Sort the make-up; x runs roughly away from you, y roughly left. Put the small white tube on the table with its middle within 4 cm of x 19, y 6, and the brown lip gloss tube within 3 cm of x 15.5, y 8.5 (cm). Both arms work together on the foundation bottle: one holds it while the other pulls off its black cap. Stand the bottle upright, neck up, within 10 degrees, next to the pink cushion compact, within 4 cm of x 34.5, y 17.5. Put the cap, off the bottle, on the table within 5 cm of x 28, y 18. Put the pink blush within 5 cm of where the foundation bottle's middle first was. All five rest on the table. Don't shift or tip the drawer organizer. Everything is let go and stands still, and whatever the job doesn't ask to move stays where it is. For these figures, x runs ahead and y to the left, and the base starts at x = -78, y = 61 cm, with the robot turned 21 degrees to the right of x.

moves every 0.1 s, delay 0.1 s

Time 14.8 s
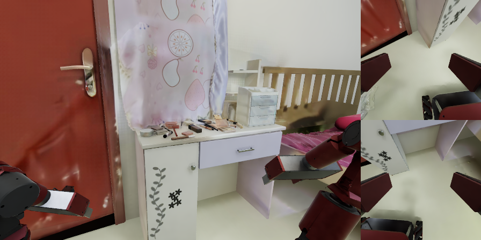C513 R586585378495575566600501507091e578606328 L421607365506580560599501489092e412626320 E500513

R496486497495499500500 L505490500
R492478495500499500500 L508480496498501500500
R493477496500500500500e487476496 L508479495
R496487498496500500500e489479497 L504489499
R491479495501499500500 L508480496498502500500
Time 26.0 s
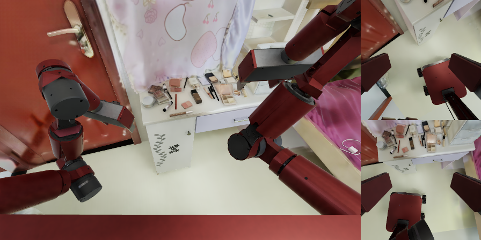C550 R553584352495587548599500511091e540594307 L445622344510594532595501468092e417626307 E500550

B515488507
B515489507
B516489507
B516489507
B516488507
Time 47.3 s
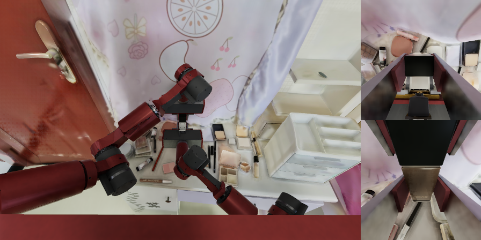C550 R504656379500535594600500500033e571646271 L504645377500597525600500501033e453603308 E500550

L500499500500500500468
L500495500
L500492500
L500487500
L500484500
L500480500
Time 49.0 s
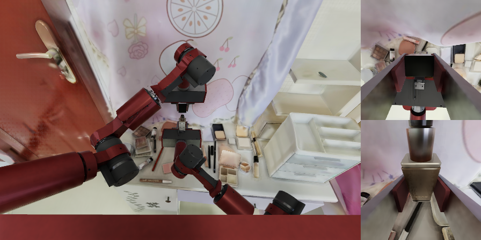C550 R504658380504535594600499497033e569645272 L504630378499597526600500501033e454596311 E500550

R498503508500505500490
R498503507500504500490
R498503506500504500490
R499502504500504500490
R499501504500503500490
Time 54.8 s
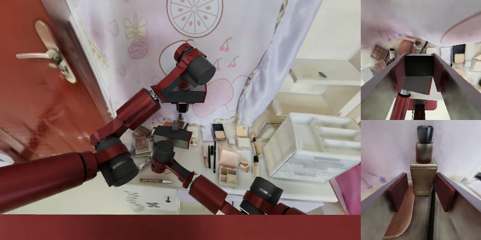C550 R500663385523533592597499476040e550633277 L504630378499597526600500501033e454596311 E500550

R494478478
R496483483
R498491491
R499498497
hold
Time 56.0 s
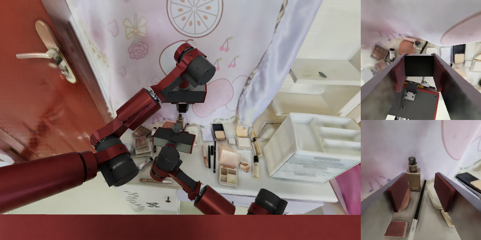C550 R504654374524534591597501475040e556639270 L504630378499597526600500501033e454596311 E500550

R537501485497503502500e528517488
R542500481498503502500e531518485
R545498477498502502500e536519482
R547497473498501502500e539518479
R548495469498501502500e540517476
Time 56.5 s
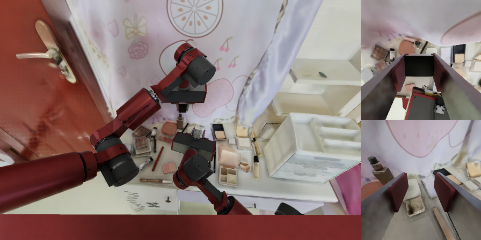C550 R525653365526539589596503471040e572648263 L504630378499597526600500501033e454596311 E500550

R549494465e542515474
R548491461498499501500e543513472
R547489458e543510470
R545487457499498499500e543507470
R541486456499497499500e542505470
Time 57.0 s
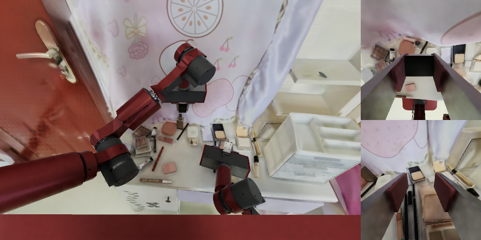C550 R548649347525541588596504471040e591655251 L504630378499597526600500501033e454596311 E500550

R537485456499496499500e540502471
R534484458500496498500e537500472
R530484460500496498500e533498475
R525485464499496499500e529496478
R520486469499496499500e524496481
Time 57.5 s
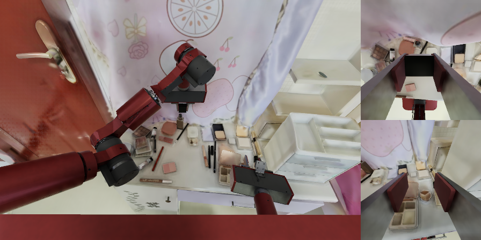C550 R567640325520542589598501478040e611656236 L504630378499597526600500501033e454596311 E500550

R516489474500497499500e520496484
R511492481500498499500e515496488
R506495489e509498494
R502498496e504499497
hold
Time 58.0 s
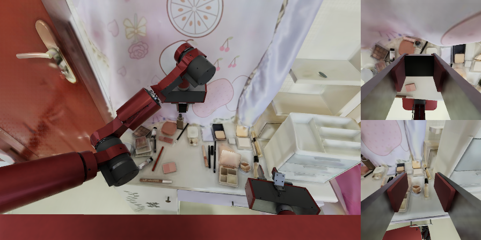C550 R574635313516542589598500482040e619655230 L504630378499597526600500501033e454597311 E500550

hold
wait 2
L499510498500502500490e497509497
L498536490501508500490e490531489
L499563477500514501490e483554477
L499577464499518501490e480562467
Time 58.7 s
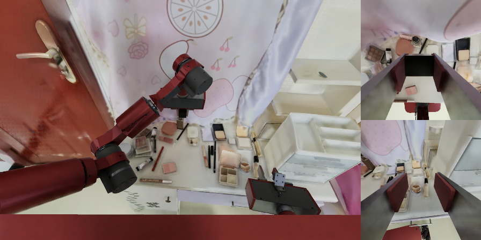C550 R574635313516542589598500482040e619655229 L504640374502596526600500492033e452604307 E500550

L501570458499517500490e480558464
L501547466499511499490e485539473
L501519485499505499490e494515488
L500504497
hold
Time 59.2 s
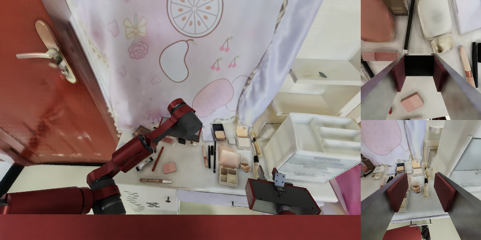C550 R574635313516542589598500482040e619655229 L504664360507597524596500472033e445625295 E500550

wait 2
L500506500
L501512500
L501510500
L500510500
L500512500
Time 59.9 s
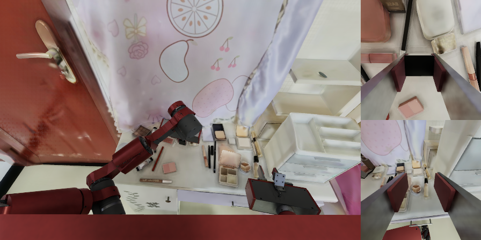C550 R574635313516542589598500482040e619655229 L505667361508597524596500471033e445625295 E500550

L500514500
L500510500
L500507500
L500504500500500500514
L500501500500500500510
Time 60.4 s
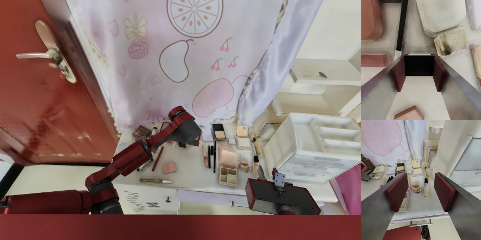C550 R574635313516542589598500482040e619655229 L505672361508597524596500471033e444627294 E500550

L500500500500499500505
hold
hold
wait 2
L500487500
L500476500
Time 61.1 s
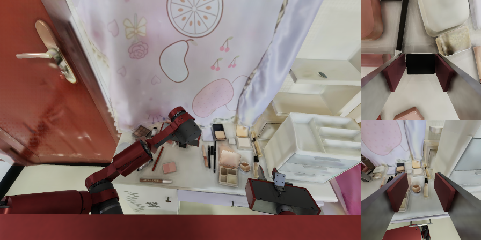C550 R574635313516542589598500482040e619655229 L505673361507597524596500472044e444627294 E500550

L500471500
L500471500
L501471500501500500488
L501471500501501500488
L500483501500500500495
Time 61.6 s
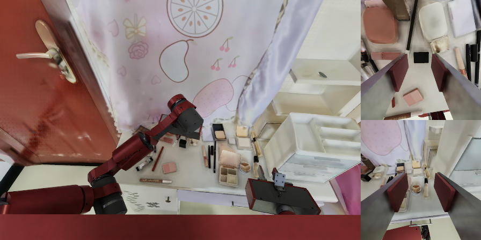C550 R574635313516542589598500482040e619655229 L504658360507597525596500472035e446623296 E500550

L500495501
hold
hold
L497501498500501500500e498502499
L488504494499505500500e491509497
L477507489498509500500e482517493
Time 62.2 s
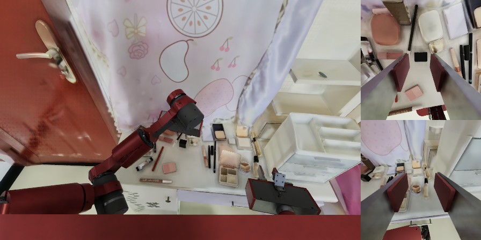C550 R574635313516542589598500482040e619655229 L504655360508597525595500470032e446623297 E500550

L465510483498512500500e474525489
L456512477498514500500e467530484
L451513472498516500500e463531480
L448511469499518500500e461530477
L448509467500517500500e461528475
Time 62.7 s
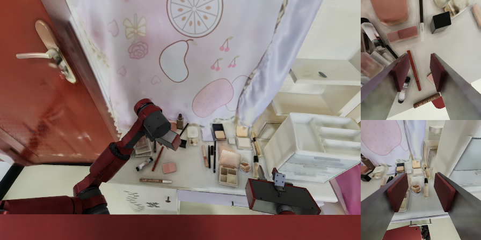C550 R574635313516542589598500482040e619655229 L483660349514597519584499445032e431635290 E500550

L450507466501516501500e463524475
L457505469501515501500e468519478
L467503476500511501500e476513483
L480502486500506500500e486507490
L492501494e494503495
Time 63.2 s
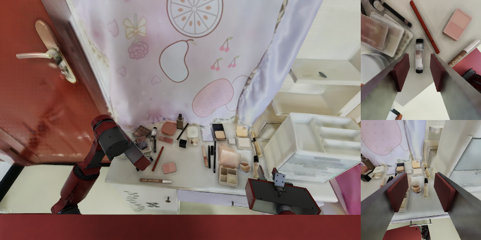C550 R574635313516542589598500482040e619655229 L463662335517597516567500426032e416645279 E500550

L498500499
L500500500
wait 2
L502505502
L503511503
L502509502
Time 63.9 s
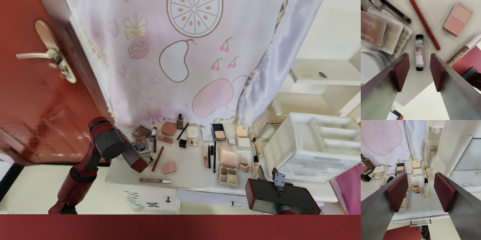C550 R574635313516542589598500482040e619655229 L462663334518597516566500425032e414647278 E500550

L502509502
L503512503
L503514503
L501508501
L500508500
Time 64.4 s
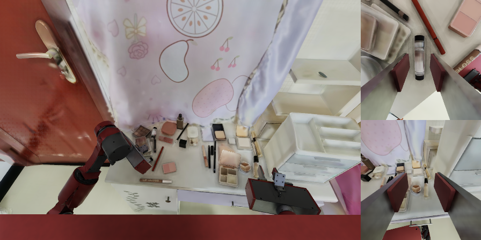C550 R574635313516542589598500482040e619655229 L463669335518597516566500425032e413648276 E500550

L500512500
L500513500
L500509500
L500506500
L500503500500500501479
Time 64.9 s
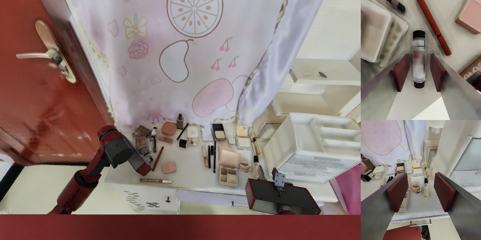C550 R574635313516542589598500482040e619655229 L463674335518597516566500425032e411649273 E500550

L500501500500500501479
L500500500500499500493
L500500500500499500493
L499500500500500500493
L500490500
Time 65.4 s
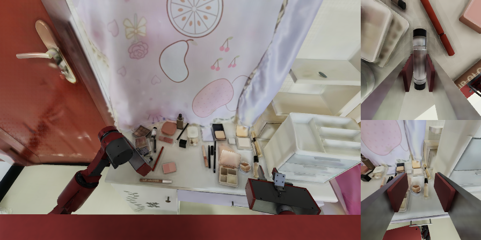C550 R574635313516542589598500482040e619655229 L463675335518597516566500425018e411649273 E500550

L500481500
L501467501
L501457501
L501456501
L501459501
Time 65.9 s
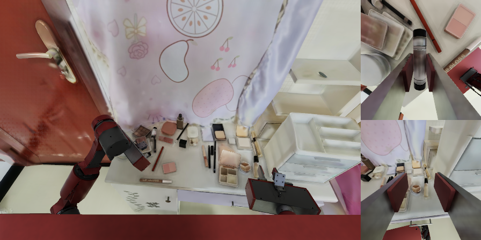C550 R574635313516542589598500482040e619655229 L462661335517597515566500425018e416645280 E500550

L501476501
L501493501
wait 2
L502500500e502499500
L509502502499496500490e506498501
L519505504498491500490e512496502
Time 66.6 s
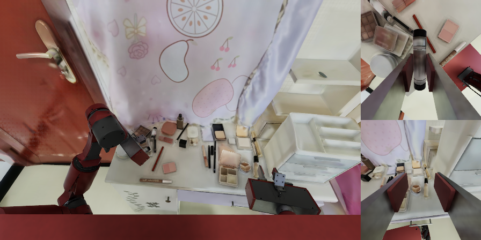C550 R574635313516542589598500482040e619655229 L463653335517597516567500426018e422641285 E500550

L529507506497488500504e519494503
L536508507496486500500e524491503
L542508508497484500490e528489504
L546509508497482500490e530487503
L549509507498481501504e532485503
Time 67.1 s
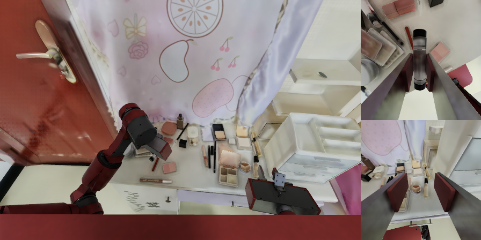C550 R574635313516542589598500482040e619655229 L481657339513598514585496447018e432637286 E500550

L550508506499481502500e534483503
L549507505500481501490e533481502
L548505504501481501504e532481501
L545504502502482502500e531480500
L540503502504483501500e528480500
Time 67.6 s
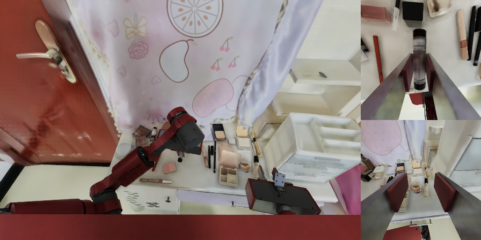C550 R574635313516542589598500482040e619655229 L503662342505599515598498478017e448629288 E500550

L535502501504485500500e524482499
L530501501503488501500e522483499
L524499501503490501500e519485499
L517498501503493500500e513490499
L510499500502496500490e507495499
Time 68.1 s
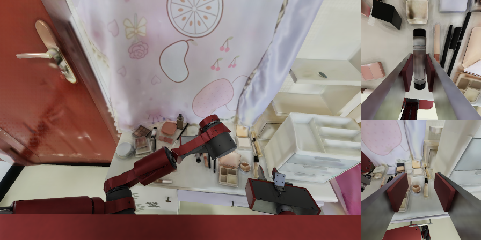C550 R574635313516542589598500482040e619655229 L521664342498598522600501505018e460620288 E500550

L504500500e502498500
L501499500500500500504
hold
L500500500500500500490
hold
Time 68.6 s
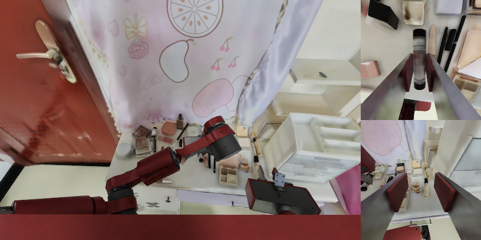C550 R574635313516542589598500482040e619655229 L523663342497597524600501508018e462619288 E500550

L501505503500500499504
L501510505
L500507504501500500490
L500508504e505503490
L500511504500500500504e506503488
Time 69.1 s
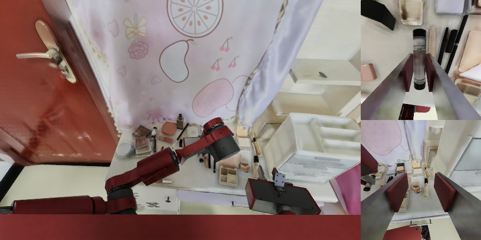C550 R574635313516542589598500482040e619655229 L523666344498597524600500508018e462619288 E500550

L501513503
L500514502
L500514501500500500490
L500511500
L500507500500500500504e504503491
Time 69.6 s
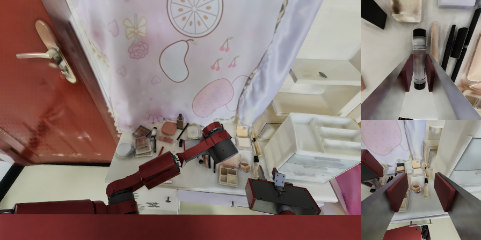C550 R574635313516542589598500482040e619655229 L524673345498597524600500508018e463620285 E500550

L500506500e505502490
L501503499500499499514
L500500500500500500508
hold
hold
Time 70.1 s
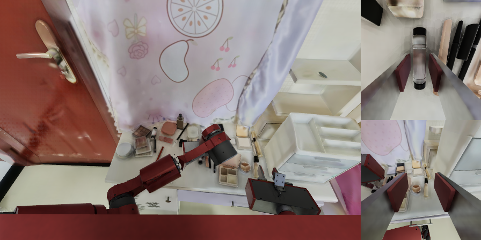C550 R574635313516542589598500482040e619655229 L523675346498597524600500508027e463621282 E500550

hold
hold
hold
L500490500
L500479500
L501474500
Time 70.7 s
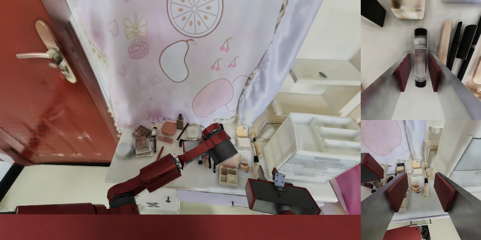C550 R574635313516542589598500482040e619655229 L523673345497597524600501508026e464621283 E500550

L500475500
L500475500500500500525
L500475500500500500525
L500485500500500500507
L501495500
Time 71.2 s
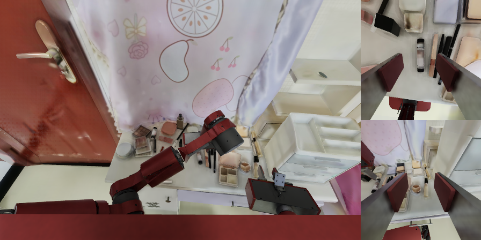C550 R574635313516542589598500482040e619655229 L523661345497597524600501508051e466617284 E500550

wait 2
L499500500e499501500
L496501499499503500500e497503500
L493502498498508501500e494505501
L490503497498511503500e492506503
L487504496497514503500e490507503
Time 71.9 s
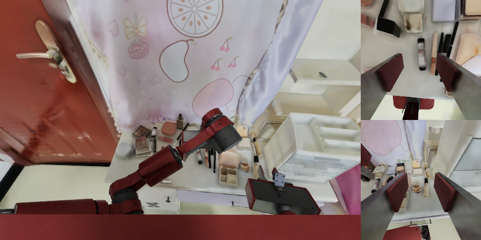C550 R574635313516542589598500482040e619655229 L522660345499597522600502500051e465618285 E500550

L485504495496517503500e488508503
L482504494496519504500e487509504
L480504493495521504500e485510504
L479504492495523503500e484510505
L479504492495525503500e482511504
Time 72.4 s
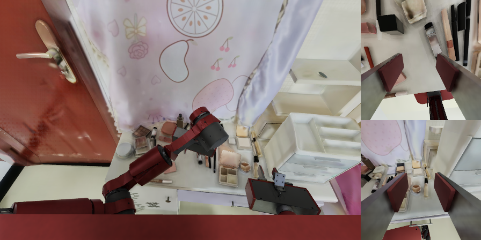C550 R574635313516542589598500482040e619655229 L513662341499599515593506464051e458622286 E500550

L478503491495525503500e482510505
L477502491496525503500e481510504
L477502491496526502500e481510504
L478501491496525502500e482509504
L478501491496524501500e483508504
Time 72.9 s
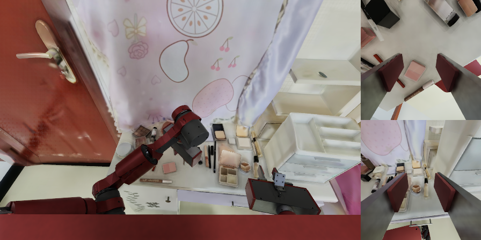C550 R574635313516542589598500482040e619655229 L503663337500600507568505427051e450627288 E500550

L480500491496523501500e484507503
L482500492497520501500e486506503
L484500493498517501500e487505502
L487500495498514501500e489504502
L491499496498510500500e492502501
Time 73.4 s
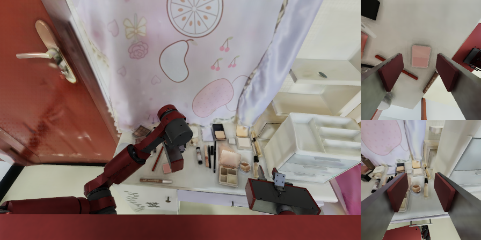C550 R574635313516542589598500482040e619655229 L492663332500600501531501405051e442631290 E500550

L494499498499506500500e495502500
L497500499e498501500
hold
hold
hold
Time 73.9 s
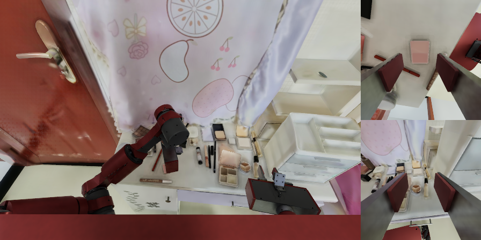C550 R574635313516542589598500482040e619655229 L490663331499600500523500403051e440632290 E500550

hold
L500506500
L500512500
L500508500
L499509500
L500512500e501506491
L499514500e501507489
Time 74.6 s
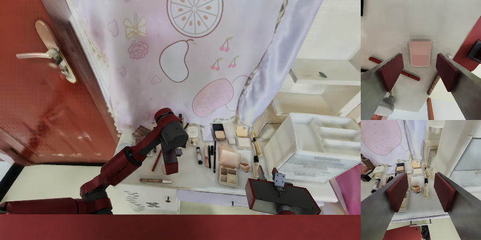C550 R574635313516542589598500482040e619655229 L490667332499600500523500403051e439633289 E500550

L500508500
L500508500
L500512500
L500512500
L500508500
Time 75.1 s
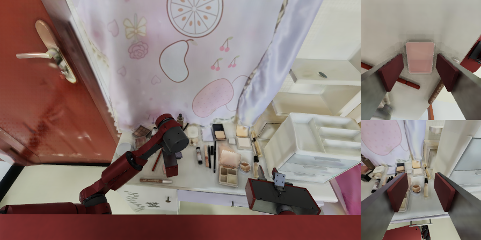C550 R574635313516542589598500482040e619655229 L490673332500600500523500403051e438635286 E500550

L500506500e503503492
L500503500500500500481e504503492
L501501499500499499481
L500500500500500500493
L500500500500500500493
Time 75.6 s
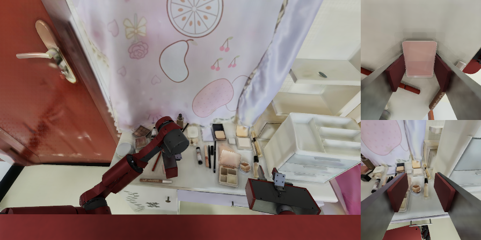C550 R574635313516542589598500482040e619655229 L490675332500600500524500403041e439636284 E500550

L500499500500500500492
L500489500
L500479500
L501468500
L501461500
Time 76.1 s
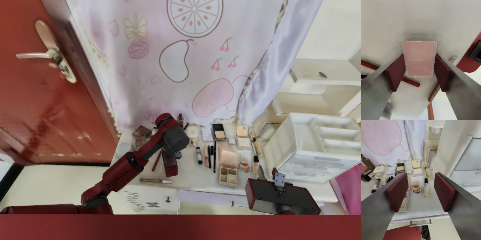C550 R574635313516542589598500482040e619655229 L490670331499600500523500403041e440635285 E500550

L501475500
L501492501
hold
hold
L504500504500497500490e501497502
L514501515501490500490e506489510
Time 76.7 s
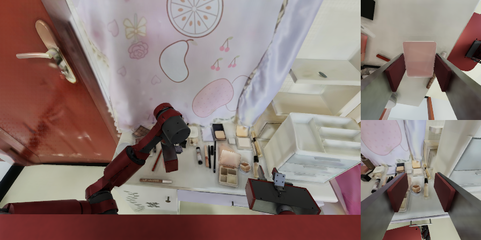C550 R574635313516542589598500482040e619655229 L490662332500600500524500403041e444631288 E500550

L523502525501483500490e510480518
L528502529500480500490e513474521
L525501527500481500490e513475519
L516499518500488500490e508482512
L506499507500496500490e503493505
